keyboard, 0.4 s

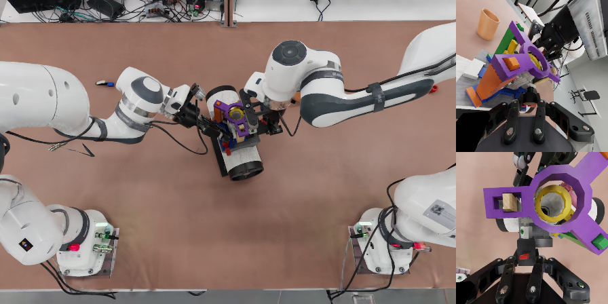R 130 817 402, 0 100 0, -28 0 96, 37. L -16 816 362, 82 50 -28, 20 -71 -68, 32. Camera 1038, 0 94 35, 100 0 0

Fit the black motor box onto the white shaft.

R> a1 x37 L> x32
